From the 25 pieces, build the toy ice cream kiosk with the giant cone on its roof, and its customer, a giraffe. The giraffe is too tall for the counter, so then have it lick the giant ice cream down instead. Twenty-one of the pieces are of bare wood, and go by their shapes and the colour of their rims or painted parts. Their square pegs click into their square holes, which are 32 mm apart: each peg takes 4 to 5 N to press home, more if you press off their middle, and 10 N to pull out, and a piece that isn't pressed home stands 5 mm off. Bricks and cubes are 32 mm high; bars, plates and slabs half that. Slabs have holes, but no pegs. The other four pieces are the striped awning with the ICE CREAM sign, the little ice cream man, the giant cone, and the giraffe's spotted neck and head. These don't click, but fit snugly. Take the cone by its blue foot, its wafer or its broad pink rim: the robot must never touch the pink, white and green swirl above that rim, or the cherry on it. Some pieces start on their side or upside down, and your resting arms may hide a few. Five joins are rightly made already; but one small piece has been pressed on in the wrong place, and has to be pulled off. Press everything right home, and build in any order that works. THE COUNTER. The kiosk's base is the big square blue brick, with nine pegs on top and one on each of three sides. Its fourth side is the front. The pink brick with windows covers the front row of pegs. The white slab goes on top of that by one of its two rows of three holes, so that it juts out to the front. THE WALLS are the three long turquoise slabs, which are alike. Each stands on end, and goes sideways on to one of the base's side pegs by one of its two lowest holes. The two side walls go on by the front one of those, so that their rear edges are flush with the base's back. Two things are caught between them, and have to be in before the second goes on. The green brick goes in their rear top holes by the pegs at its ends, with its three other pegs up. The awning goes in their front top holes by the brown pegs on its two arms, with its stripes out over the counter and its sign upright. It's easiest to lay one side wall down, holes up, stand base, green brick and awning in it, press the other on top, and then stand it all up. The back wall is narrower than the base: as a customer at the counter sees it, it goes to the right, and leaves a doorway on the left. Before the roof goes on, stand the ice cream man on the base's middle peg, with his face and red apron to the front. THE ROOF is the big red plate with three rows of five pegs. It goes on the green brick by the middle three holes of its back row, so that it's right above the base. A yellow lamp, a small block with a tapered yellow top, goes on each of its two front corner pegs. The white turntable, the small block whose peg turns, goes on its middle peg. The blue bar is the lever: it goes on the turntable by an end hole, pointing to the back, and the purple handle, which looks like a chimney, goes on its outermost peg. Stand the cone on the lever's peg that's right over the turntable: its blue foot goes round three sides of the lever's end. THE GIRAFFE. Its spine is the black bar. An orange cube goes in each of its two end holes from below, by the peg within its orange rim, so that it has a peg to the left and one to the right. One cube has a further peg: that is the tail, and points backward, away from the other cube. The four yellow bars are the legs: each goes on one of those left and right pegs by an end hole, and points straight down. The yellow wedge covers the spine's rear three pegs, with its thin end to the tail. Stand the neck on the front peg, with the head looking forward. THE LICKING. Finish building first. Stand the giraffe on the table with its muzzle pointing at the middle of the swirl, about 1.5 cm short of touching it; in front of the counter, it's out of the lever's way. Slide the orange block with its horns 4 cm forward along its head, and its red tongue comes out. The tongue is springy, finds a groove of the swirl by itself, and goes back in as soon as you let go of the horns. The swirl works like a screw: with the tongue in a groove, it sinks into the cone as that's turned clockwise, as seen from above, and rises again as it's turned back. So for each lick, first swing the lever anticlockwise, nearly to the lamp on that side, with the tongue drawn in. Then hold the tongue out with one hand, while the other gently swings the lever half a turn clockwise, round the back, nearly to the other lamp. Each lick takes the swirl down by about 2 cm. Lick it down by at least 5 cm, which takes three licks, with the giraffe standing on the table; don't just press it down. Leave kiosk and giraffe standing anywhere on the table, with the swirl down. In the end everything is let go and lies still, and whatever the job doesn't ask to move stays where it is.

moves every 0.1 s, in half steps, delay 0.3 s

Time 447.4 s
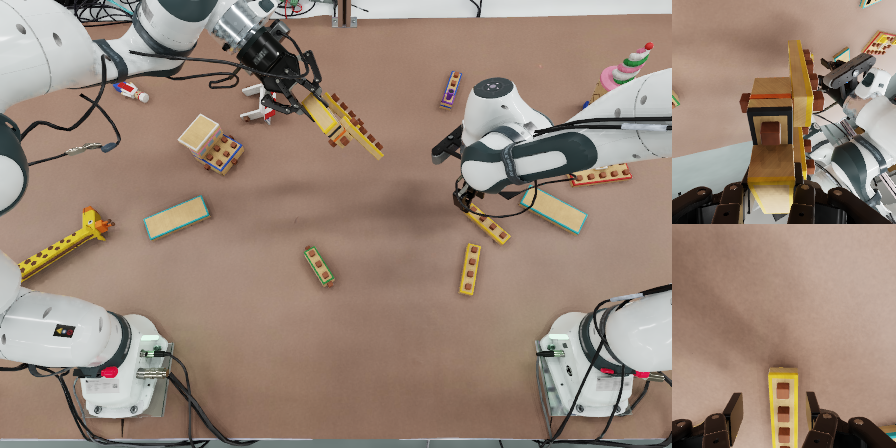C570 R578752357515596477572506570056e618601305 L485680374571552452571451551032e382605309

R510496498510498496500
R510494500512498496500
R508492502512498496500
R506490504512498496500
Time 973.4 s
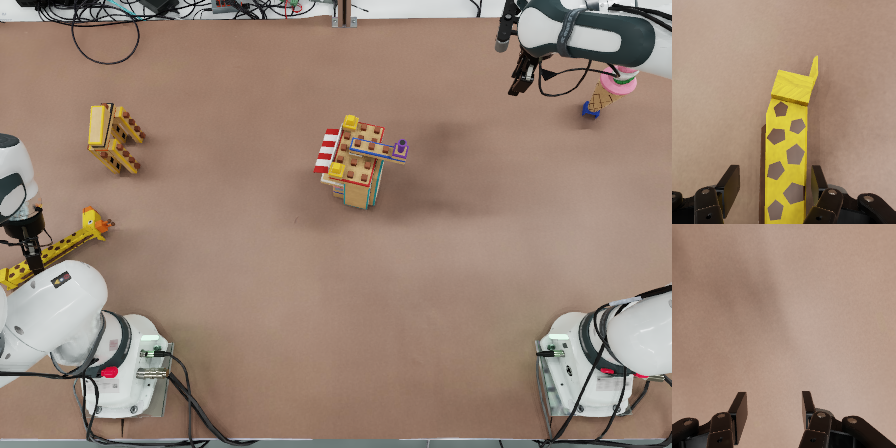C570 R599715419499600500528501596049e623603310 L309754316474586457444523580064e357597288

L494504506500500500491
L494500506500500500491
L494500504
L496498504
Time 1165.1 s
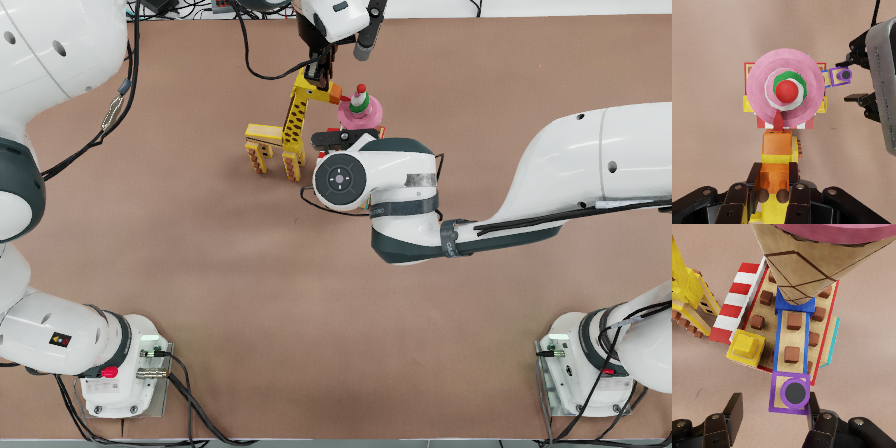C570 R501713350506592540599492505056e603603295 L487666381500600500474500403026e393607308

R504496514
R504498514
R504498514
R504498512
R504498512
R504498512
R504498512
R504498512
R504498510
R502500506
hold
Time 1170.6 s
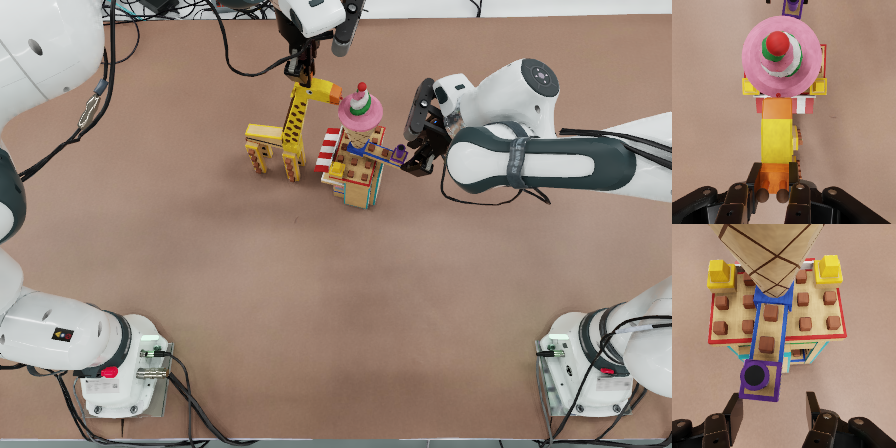C570 R532713370460591510522499597056e623595285 L479666383500600500474500403026e389604304

R469508562496450504500
R467508561496452504500
R465508559496454504500
R463508555496456504500
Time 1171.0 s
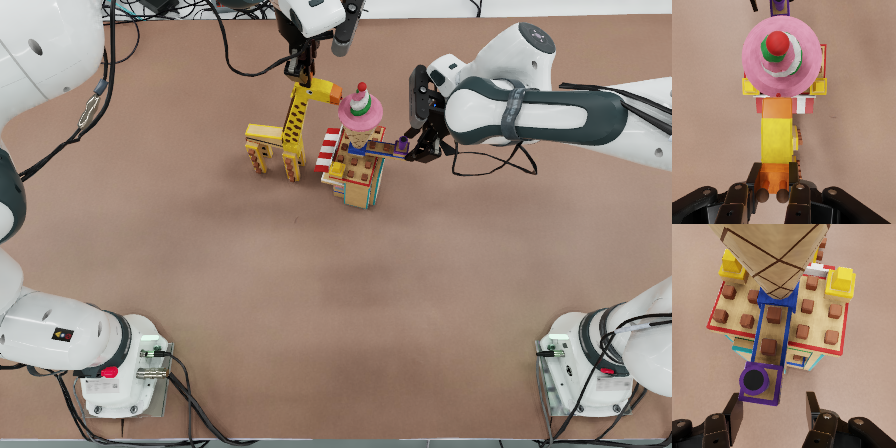C570 R532713376459591497497502600056e619597292 L479666383500600500474500403026e389604304

R461508553496458502500
R463508553496458502500
R465508551496458500500
R467510551498460500500
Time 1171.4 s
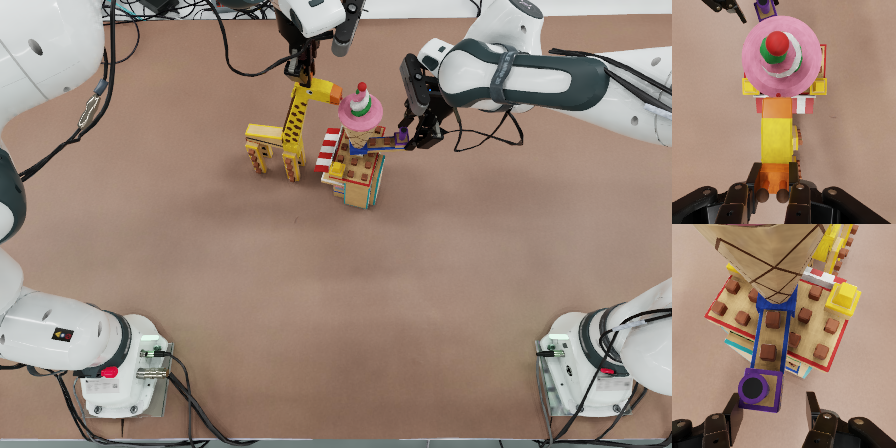C570 R530713382461591487476504597056e614600299 L479666383500600500474500403026e389604304

R467510549498460500500
R467512545500460500500
R467512543500462498500
R467512541498462498500
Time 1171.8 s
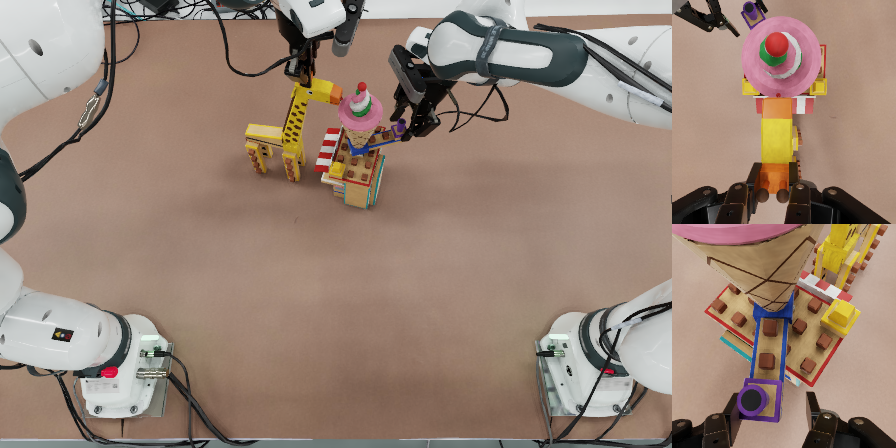C570 R527712387463591478460505591056e609605306 L479666383500600500474500403026e389604304

R465512537498462498500
R463512535498464500500
R463512535498464500500
R463512531500464500500
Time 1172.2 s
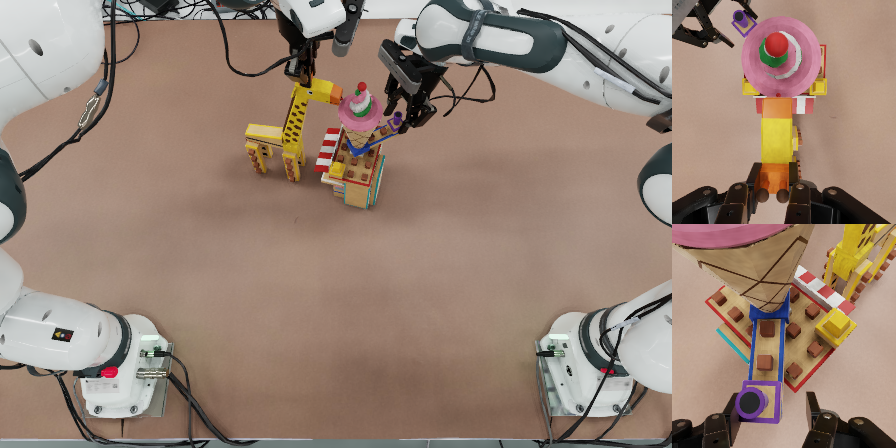C570 R524712391469591472446507584056e605610313 L479666383500600500474500403026e389604304

R463512531500466500500
R464512527500466500500
R464512525498466500500
R464512523498468500500
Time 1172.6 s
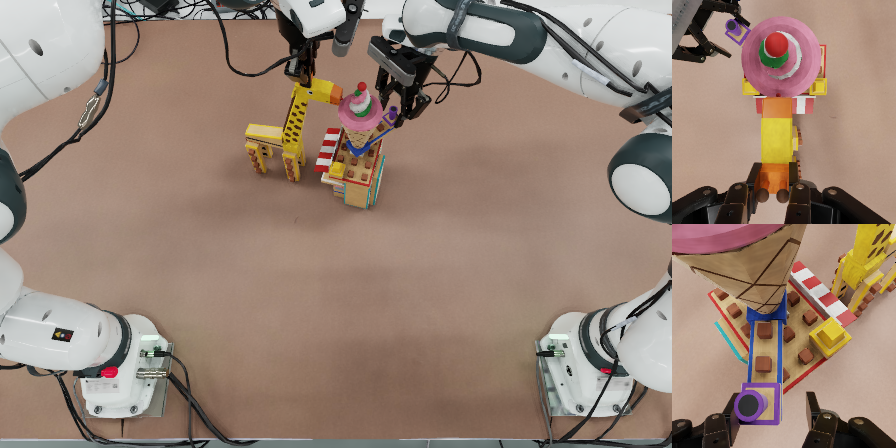C570 R521712394474591468435508575056e601615319 L479666383500600500474500403026e389604304

R464512523498468500500
R466512523498468500500
R466510521498470500500
R466510519500470502500
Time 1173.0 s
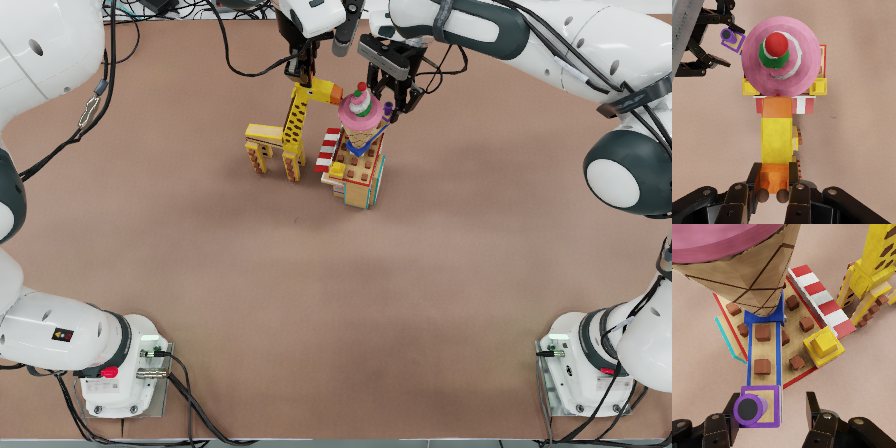C570 R518712396479591464426509567056e597621323 L479666383500600500474500403026e389604304

R468510517500472502500
R470510514500474502500
R474510512500478502500
R476512510500480502500
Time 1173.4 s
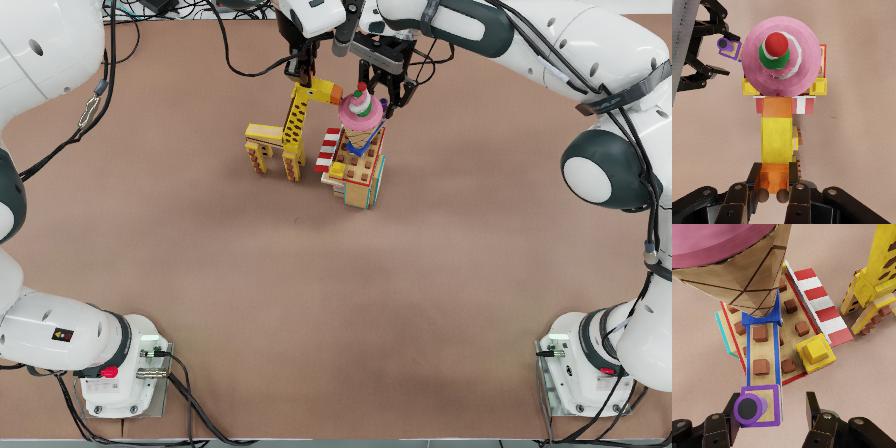C570 R515711398483591462419510558056e594627328 L479666383500600500474500403026e389604304

R480512506498482502500
R482512504498484500500
R488514502500490502500
R492514500500494502500
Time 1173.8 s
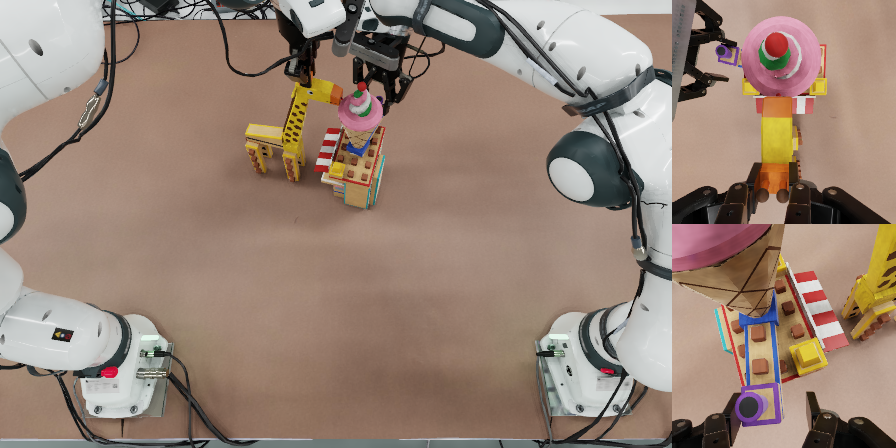C570 R513711399486591461416510553056e593632330 L479666383500600500474500403026e389604304

R498514496500500502500
R502514494500506502500
R498514492
R496510486
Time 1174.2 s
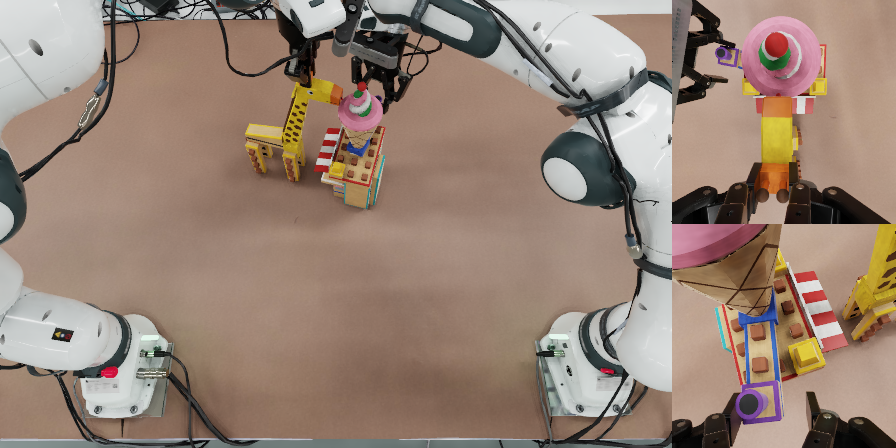C570 R513711400486591461416510553056e592633331 L479666383500600500474500403026e389604304

R492504484
R488504484
R488504486
R486506486
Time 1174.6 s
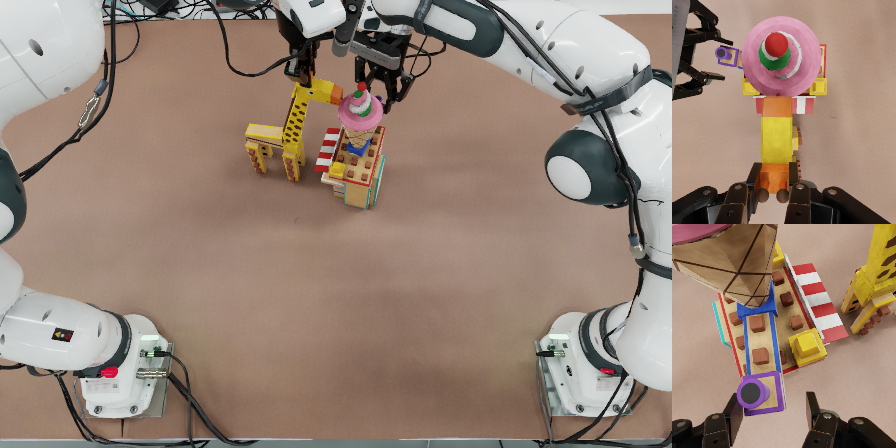C570 R515712401485591461417510555056e593632331 L479666383500600500474500403026e389604304

R486506488
R486506488
R486506488
R488504488
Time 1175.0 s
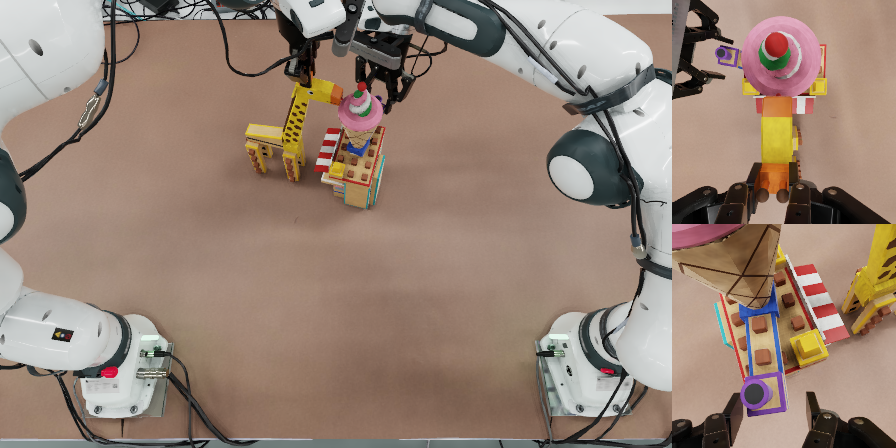C570 R515712400485591461417510555056e593632330 L479666383500600500474500403026e389604304

R488504490
R488502490
R486502490
R486496490 L504500498
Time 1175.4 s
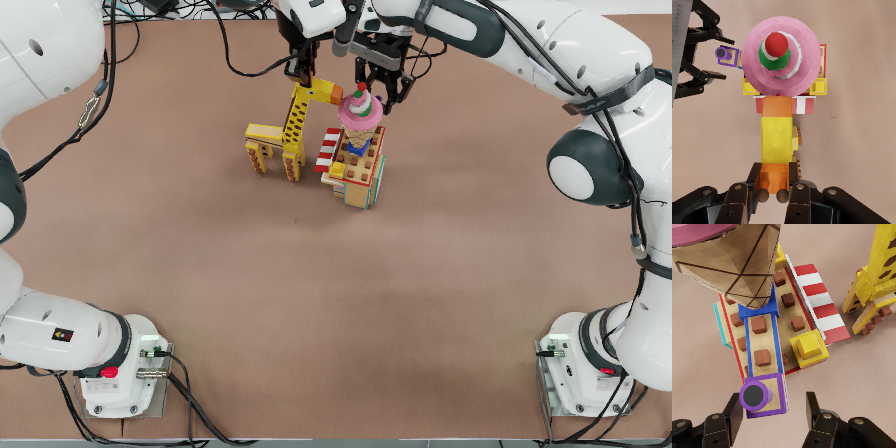C570 R515712400485591461417510555056e593631330 L479666383500600500474500403026e389604304

R486488490 L506500498
R488490490 L522500494
R488492490 L534500491
R488496488 L544500489
R488500488 L546500491
R490500488 L540500499
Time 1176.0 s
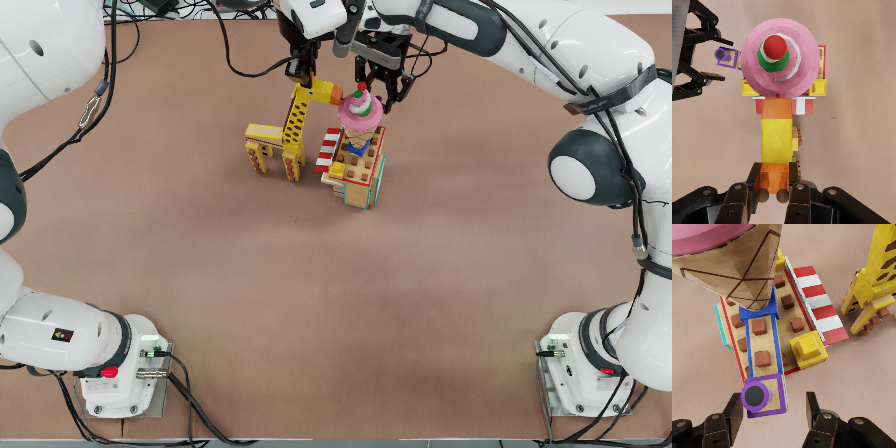C570 R515711400485591462417509555056e593631330 L480666382500600500473500404026e390604304

R494500486498502502500 L530500502
R496500486498506502500 L518500506
R500500484498510504500 L510500510
R504500482498514504500 L506500510
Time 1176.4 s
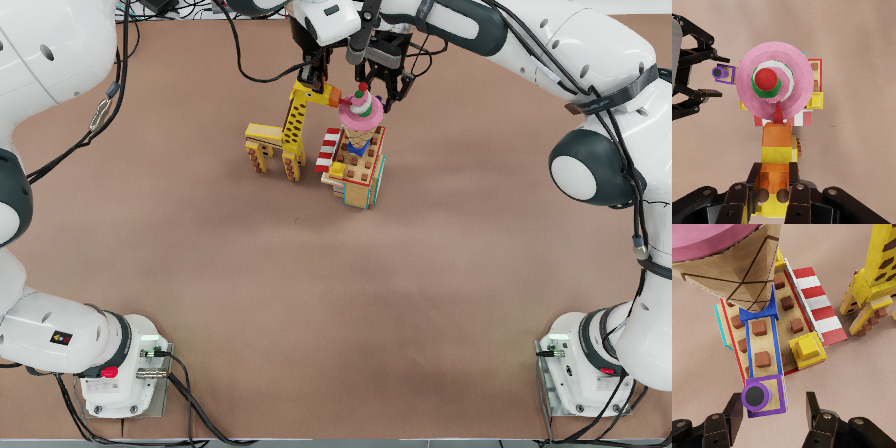C570 R515711400485591462417509556056e594630330 L486666380501600501472501404026e391605305

R508498480498518504500 L506500510
R512498478498520504500 L506500508
R514496476498522506500 L506500508
R516496474498524506500 L506500508
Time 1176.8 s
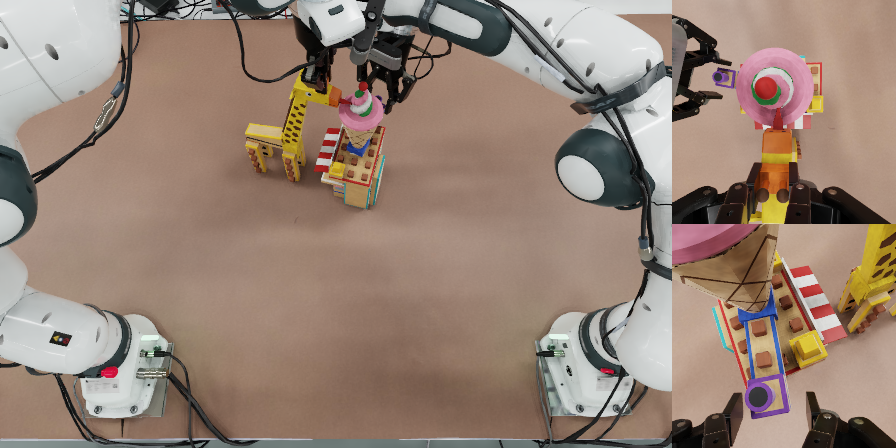C570 R516711400483591463421509560056e595627328 L486666380501600500472501404026e392606305

R518498474498524506500 L506500508
R520498472500524504500 L506500508
R518498472500526504500 L506498508
R518498472500526504500 L506498506
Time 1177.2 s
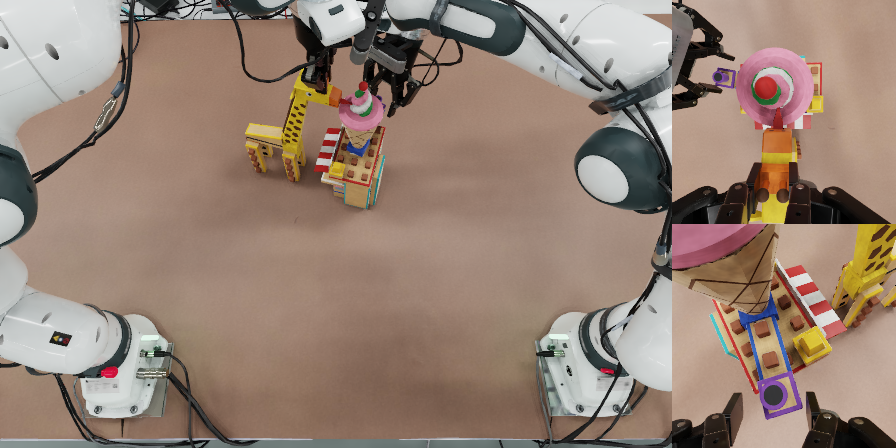C570 R518711398477591466428508569056e598621324 L486666380500600500472500404026e392606306

R516496470500528504500 L504498504
R516496470500528504500 L502498502
R515496468500530504500
R515496468500530504500
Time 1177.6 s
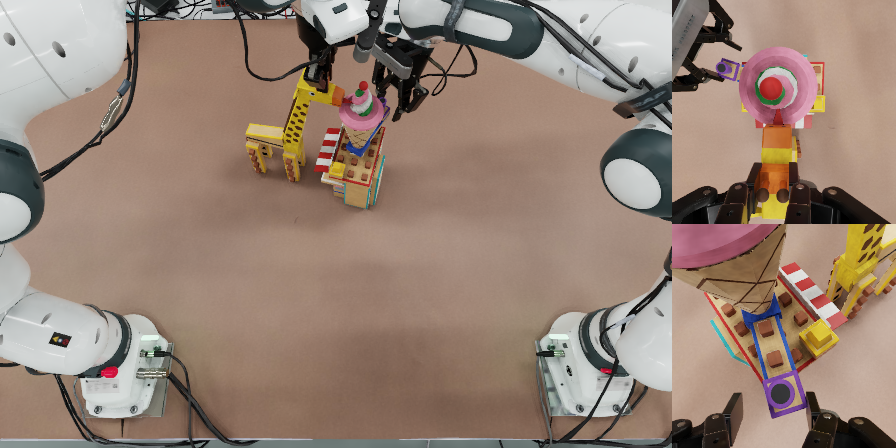C570 R521711395473591469438507578056e602615319 L487666381499600500474500403026e393607307

R515498466502530504500
R513496464502532504500
R513496462502532504500
R511496462502534506500
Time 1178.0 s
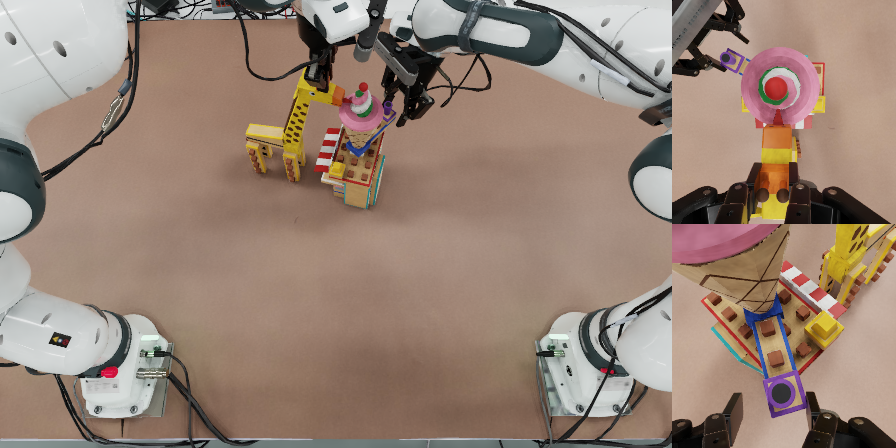C570 R524711392468591474450507586056e606609313 L487666381499600500474500403026e393607308

R511494462502534506500 L500496502
R511494460502536504500 L498496502
R509492458502536504500 L498496502
R507492456502538504500 L498496502
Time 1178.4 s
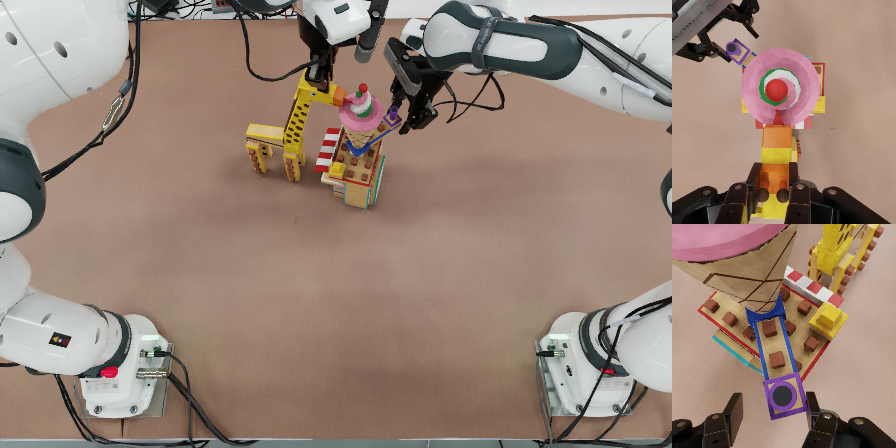C570 R527711388463591481465505593056e610604306 L487666381499600500474500403026e393607308

R505492456502538504500 L498496502
R503490454504542504500 L498496502
R501490452504544506500 L498496502
R497490446504546506500 L498496502
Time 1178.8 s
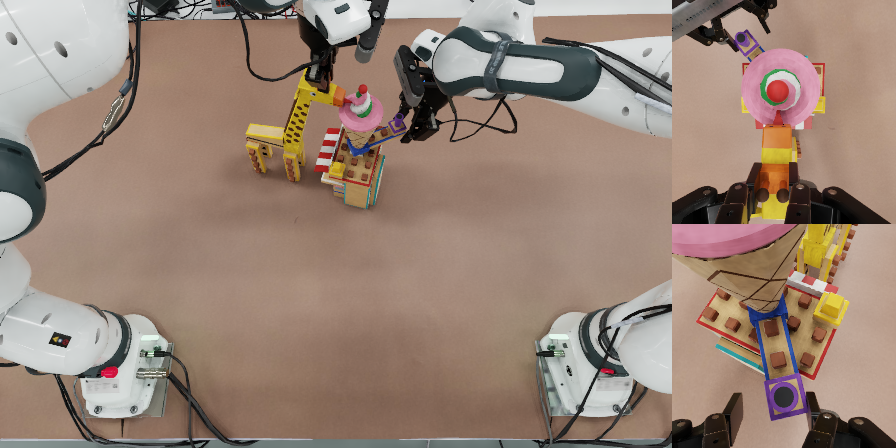C570 R529711383461591490483503598056e615600299 L487666381499600500474500403026e393607308

R495490442502546506500 L498496502
R491488442502548504500
R489488444504550504500
R487488448504548502500
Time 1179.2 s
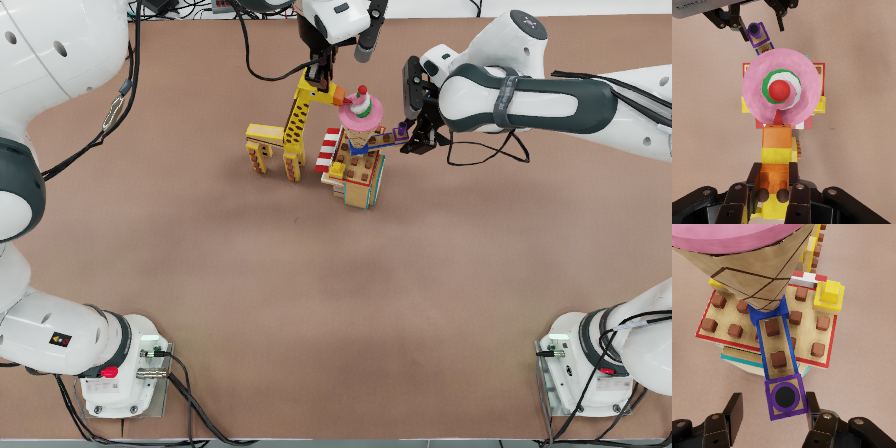C570 R529712377459591502507501600056e619597291 L487666381499600500474500403026e393607308

R483490448504548500500
R483492454504542500500
R481492462504538502500
R482494470502534502500
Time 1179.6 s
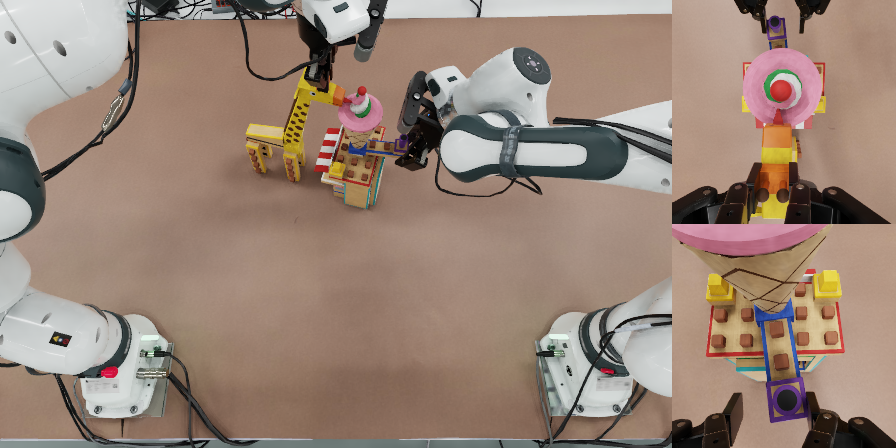C570 R528711369461591514533499595056e622595285 L487666381499600500474500403026e393607308

R484496478502532502500
R486496484502530500500
R486496488502530500500
R484498488502530500500
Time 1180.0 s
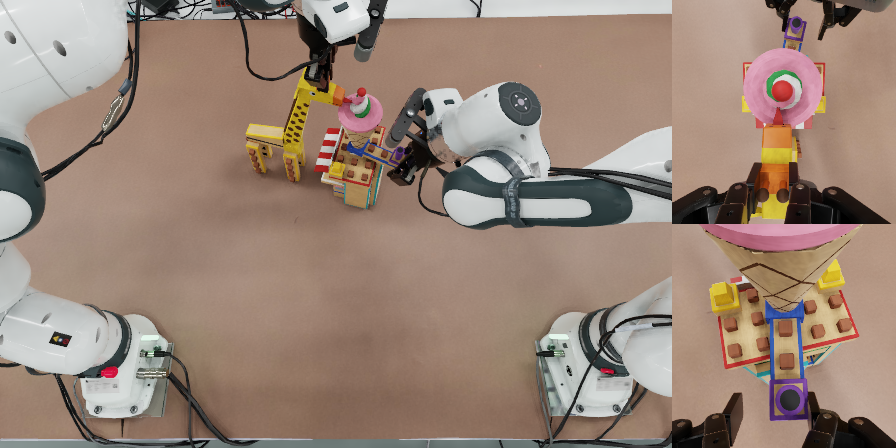C570 R525712362465591522550498587056e623595281 L487666381500600500474500403026e393607308

R480498488504530500500
R476500488504532500500
R472502488502536500500
R464502487502540500500
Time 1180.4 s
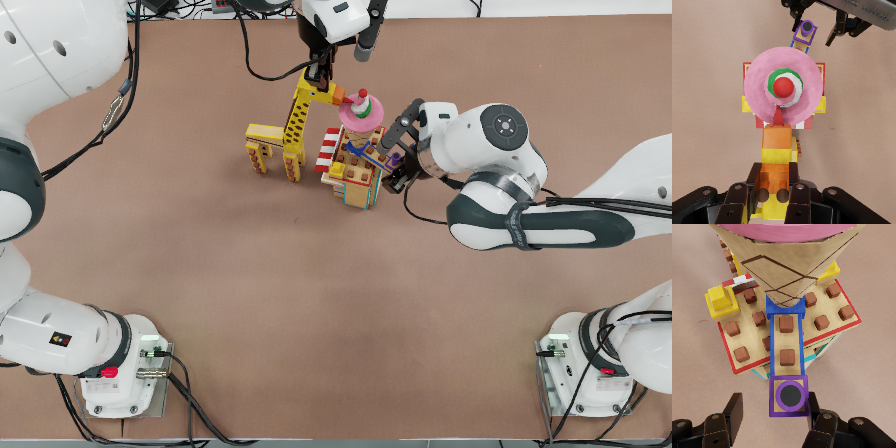C570 R523713359470591528563497578056e622595280 L487666381500600500474500403026e393607308

R458502489500546498500
R448498495500548496500
R438496499500550496500
R432496505500550498500
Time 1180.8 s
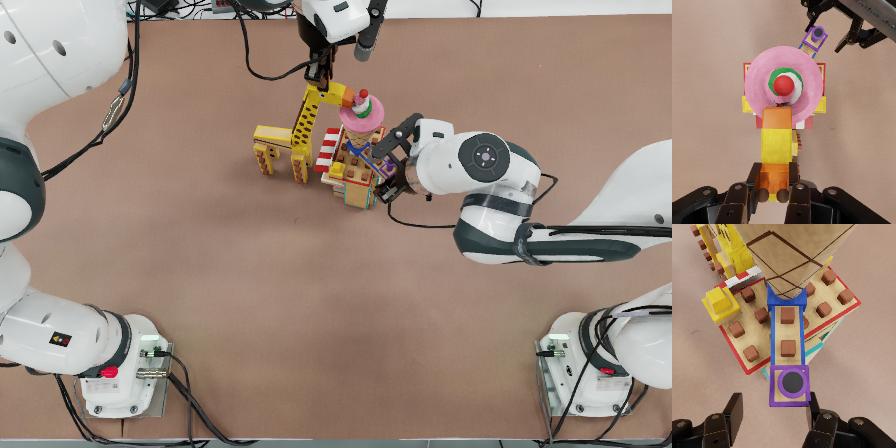C570 R521714353476590536577495564056e620595279 L487666381500600500474500403026e393607308

R428498507500550498500
R428502509498548498500
R426504509498546498500
R428504511496542498500
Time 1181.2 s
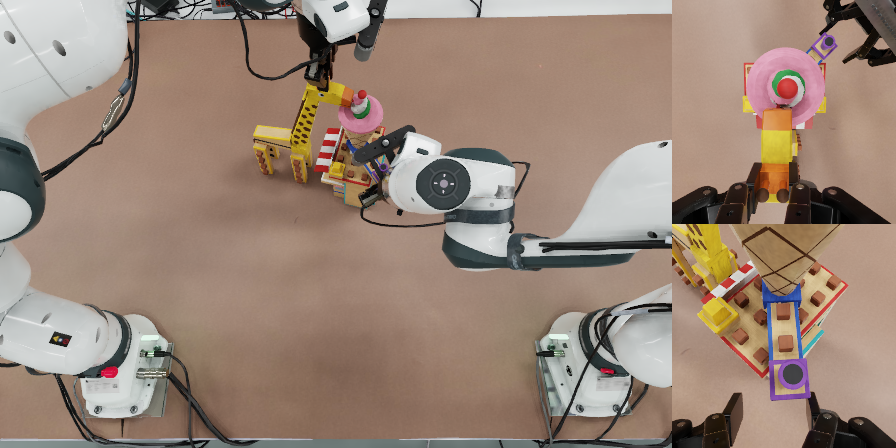C570 R516713351488590542591493541056e617596282 L487666381500600500474500403026e393607308

R430504513496540498500
R434502515498536498500
R440500517498534498500
R452500515498524498500
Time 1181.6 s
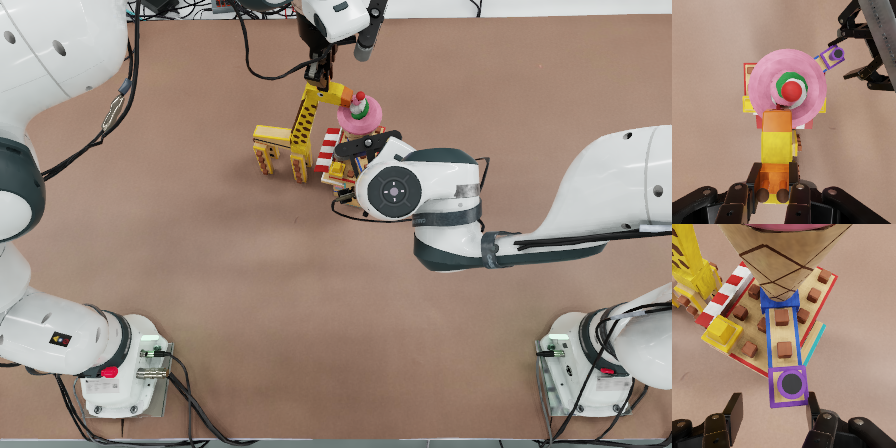C570 R509713350499590543598492520056e611598288 L487666381500600500474500403026e393607308

R458502515498518498500
R464502515500518498500
R468502513500516498500
R470502514500514498500
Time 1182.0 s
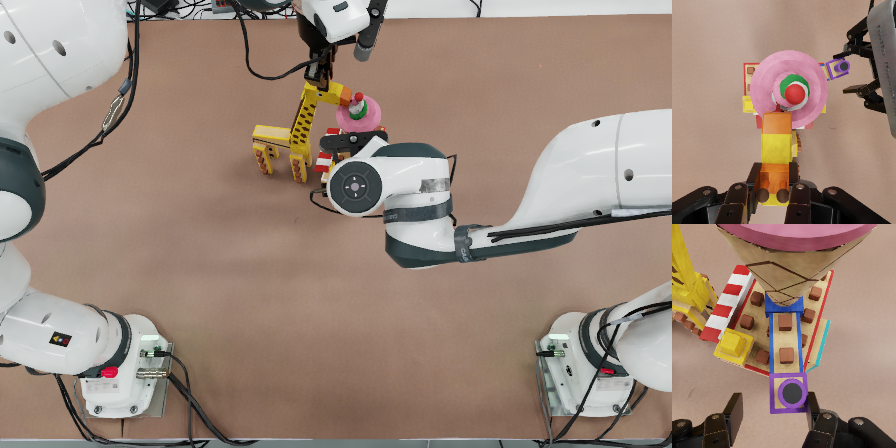C570 R504712351505591542599492506056e605601293 L487666381500600500474500403026e393607308

R476502512500506498500
R484504512500498498500
R494504510500492498500
R498504510500486498500
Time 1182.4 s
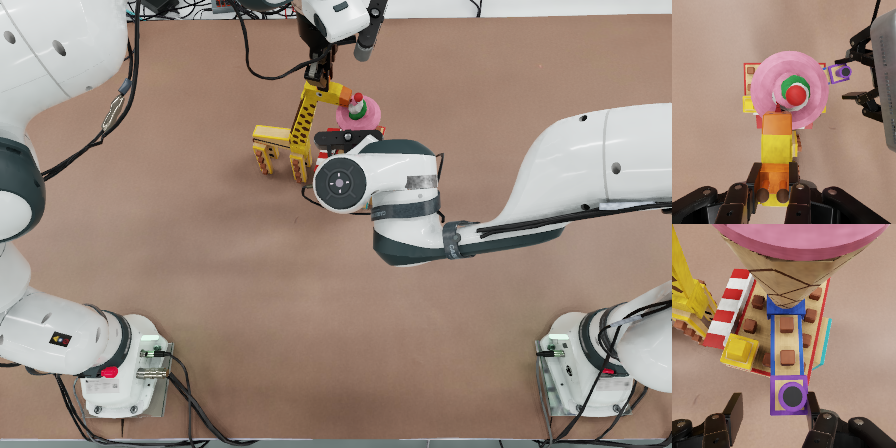C570 R502712351507591541600492500056e603603295 L487666381500600500474500403026e393607308

R498504508500488498500
R500502510500490498500
R502498514502492498500
R500496514502494498500
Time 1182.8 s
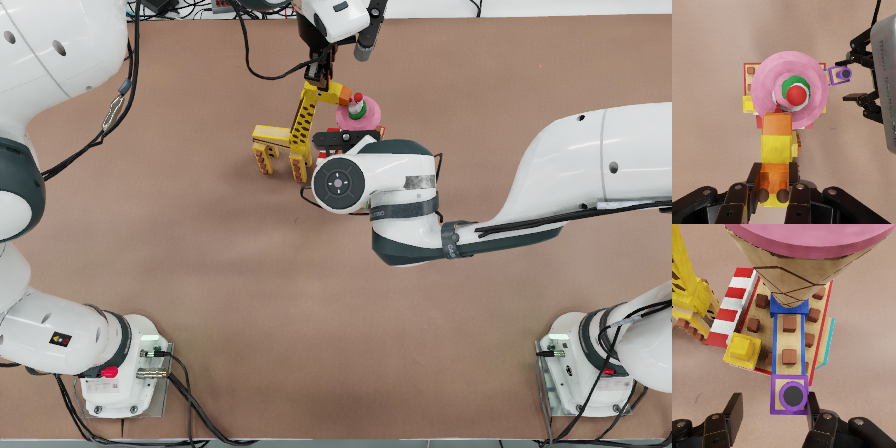C570 R501713350506591541600492503056e603603295 L487666381500600500474500403026e393607308

R500494514
R500494514
R500494514
R500494514
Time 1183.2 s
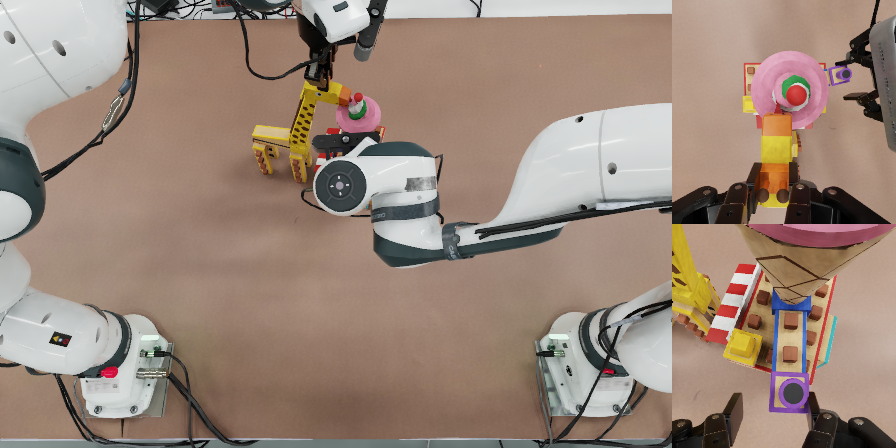C570 R502713350506591541600491504056e603603295 L487666381500600500474500403026e393607308

R500494514
R500494512
R498496508
R496496502
R496498500
R496498498
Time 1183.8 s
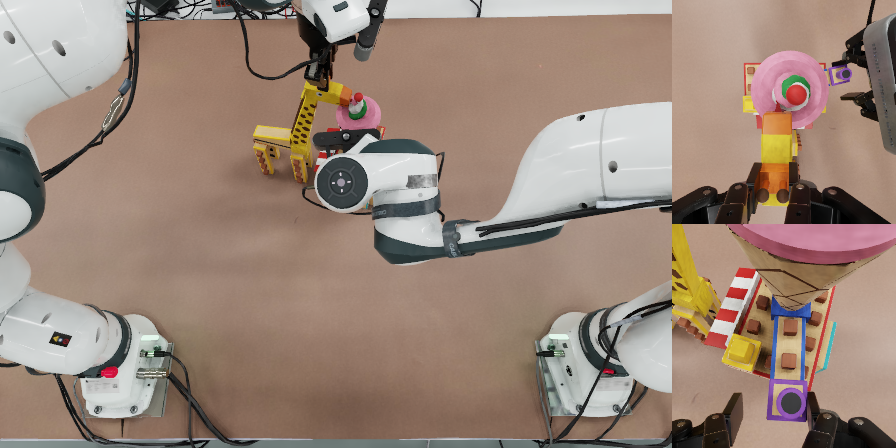C570 R502713352506591542599491505056e603603295 L487665381500600500474500403026e393607308

R496498498
R496498498
R496498498
R496498498
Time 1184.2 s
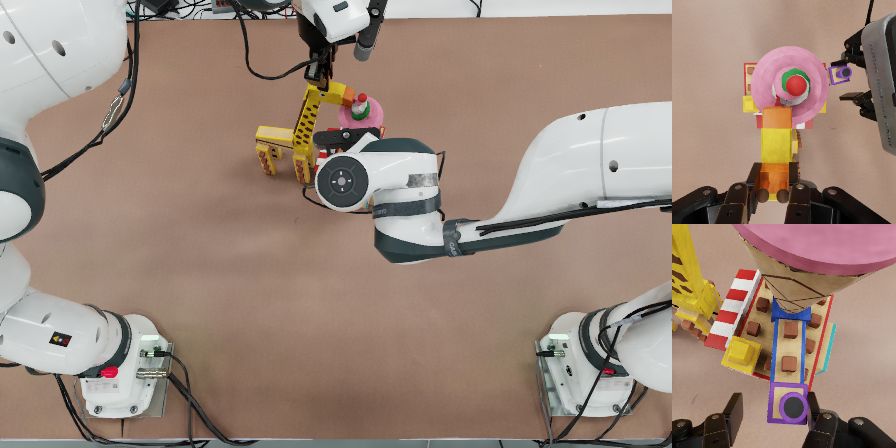C570 R502713352506591542599491505056e603603295 L487665381500600500474500403026e393607308

L500504500
L500506500
L500506500
L500506500
L500506500
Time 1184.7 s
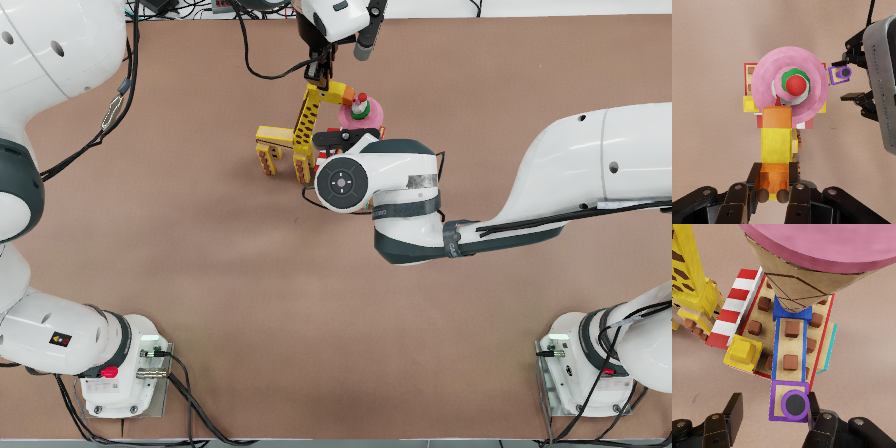C570 R502712352506590542599491506056e603603295 L487665381500600501474500403026e393607307

L500506500
L500506500
L500506500
L500506500
L500506500
L500508500
L500508500
L500508500
L500508500
L500508500
L500508500
L500508502
L500506502
L500506502
L500506502
L500506502
L500506502
L500506502
L502506500
L502506500
L502506500
L502506500
L502506500
R498502500498500500508 L502502500498500498519
R498502500498500500508 L502500500498500498519
R500502500500500502508 L502500500498500498519
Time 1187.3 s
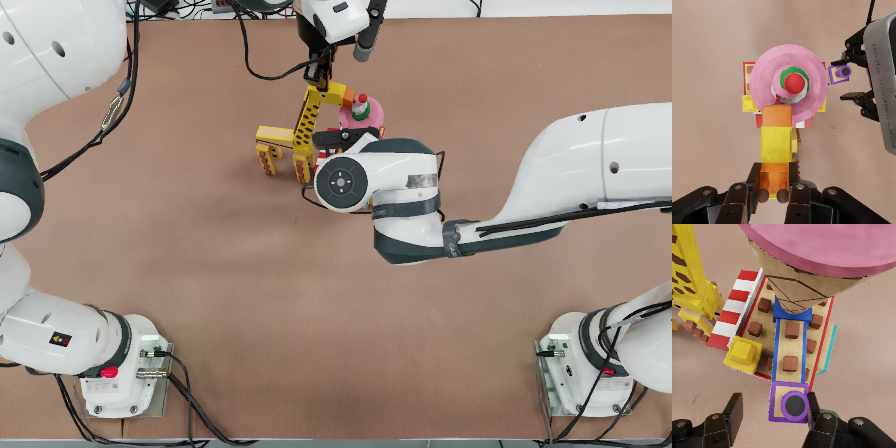C570 R502712352506590542599491506056e603603295 L487665381499600500474500403026e393607307

L502498502500500498512
L504492504
L504488506
L506482506
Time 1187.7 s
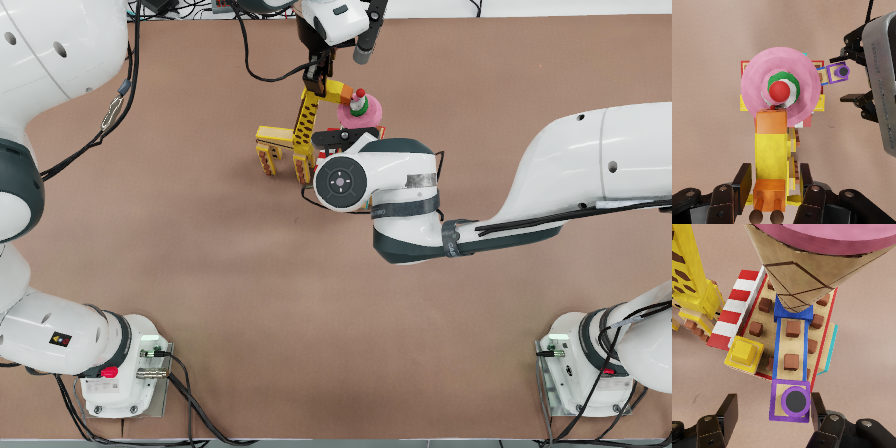C570 R501712352506590542599491506064e603603295 L486667380498600500474499403044e393607307

L506478506
R500496500 L506468506
R500492500 L506458506
R502480500 L506440506
R502470500 L504426504
R502448500 L496408506
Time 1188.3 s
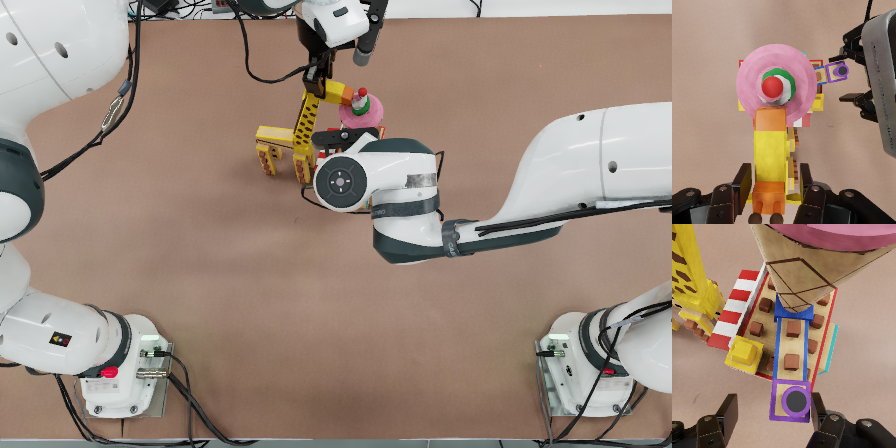C570 R501712352506590542599491506064e603603295 L486667380499600500474499403044e393607307

R504430498 L490398508
R514418490 L466406515
R524412482 L446420523
R528418476 L436438527
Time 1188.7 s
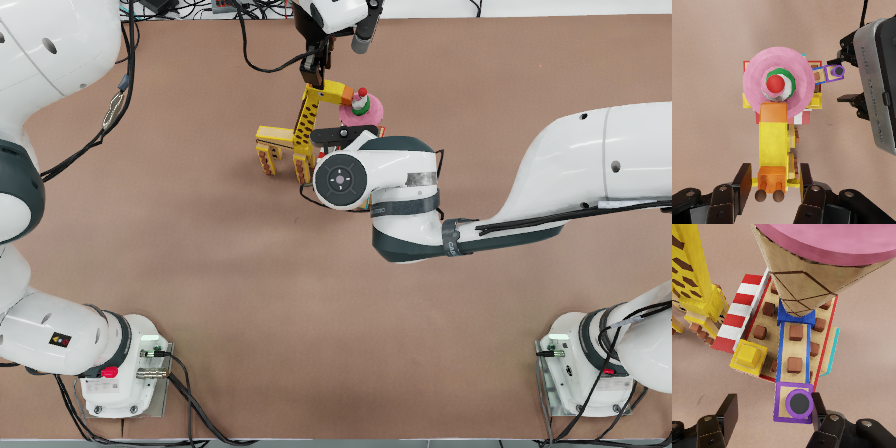C570 R500709353505590542599492506064e604602294 L485658380499600500474500403044e393607307

R549428467 L420452527
R569436461 L412460523
R583446459 L414468515
R603458466498500496500 L408478511
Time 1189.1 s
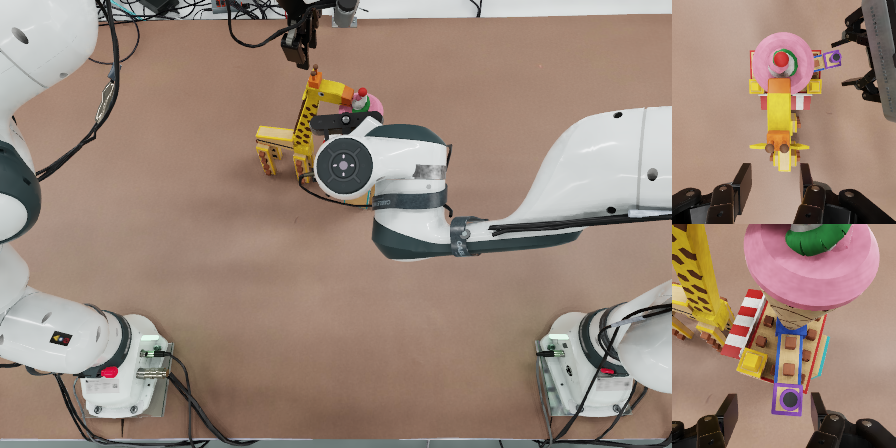C570 R501698351504590542600493506064e608599289 L477649385498600501474501404044e391606306

R616466474 L406482508
R618472482 L412486509
R620478490498500500500 L412488513
R618484494496498502500 L414490515
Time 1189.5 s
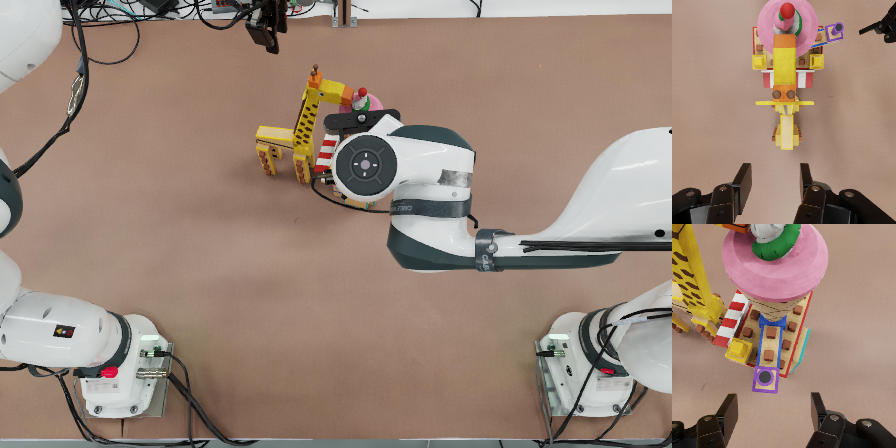C570 R511691346505591541599491507064e616596280 L463647389498600500474499404044e386603303

R612488496494496502500 L420490513
R610492500492496504500 L418492513
R608494502492496504500 L418492515502498494500
R602496502492496504500 L422492515502498494500
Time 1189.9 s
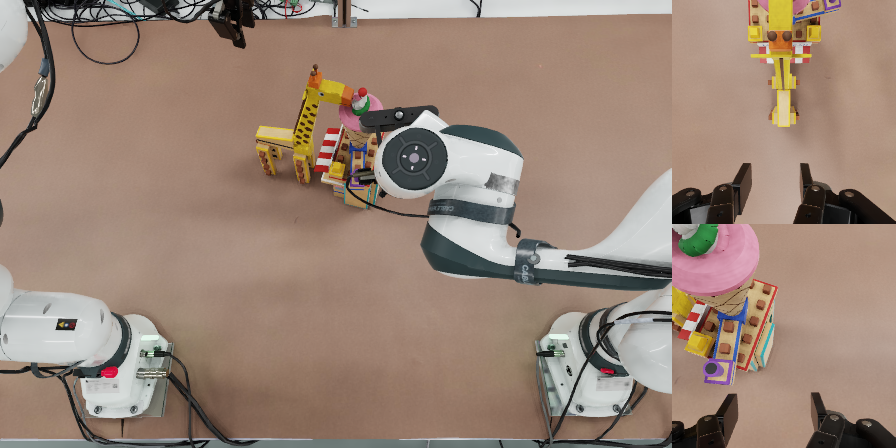C570 R526689346506592539599490507064e626595270 L449647392498600499474498404044e382600298

R602498504492496504500 L430492513502500494500
R600500504490494506500 L438492511502500494500
R594500504490494506500 L448492509504500494500
R594502506490494506500 L460490507504500494500
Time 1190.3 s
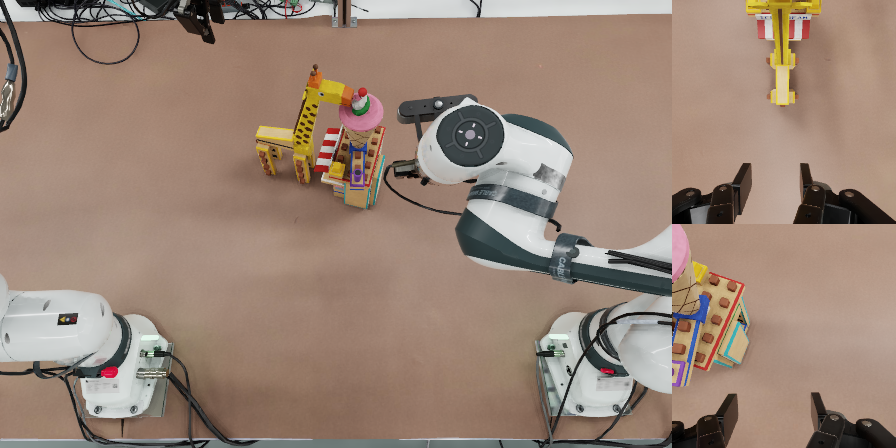C570 R541689348506594535599490509064e634595262 L435648395497600498474498403044e379598294

R594504508490494506500 L470488506504500494500
R588504505490494506500 L478488504504500492500
R588506509490494506500e543516457 L486486502504500492500
R586506511490494506500e539516459 L490486500504500492500
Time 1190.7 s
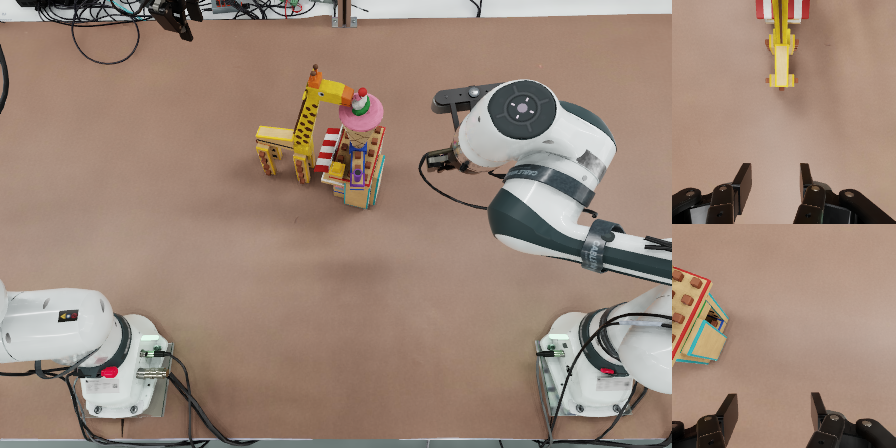C570 R555690352506595529599491511064e641596258 L427649397497600498474497403044e378598292

R584504515492496506500 L494484500504500494500
R580504517494498506500 L500484500504500494500
R568502513496498506500 L504484500504500494500
R556502509498498506500 L506484500504500492500
